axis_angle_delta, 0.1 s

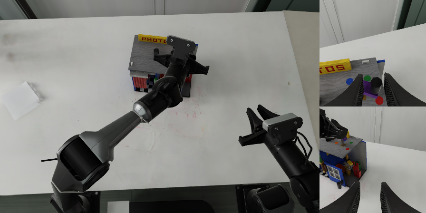R 223 -231 304, 89 25 -38, 27 -96 -1, 25. L 441 -62 257, 82 -29 -49, -33 -94 1, 25. Camera 4 38 957, 35 -2 -94, -3 -100 1

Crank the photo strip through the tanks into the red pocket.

right position: 0.0 0.0 0.0; gripper: 2.5
left position: -1.2 0.6 0.4; rotation: 0.67 0.33 0.67 1.6; gripper: 2.5
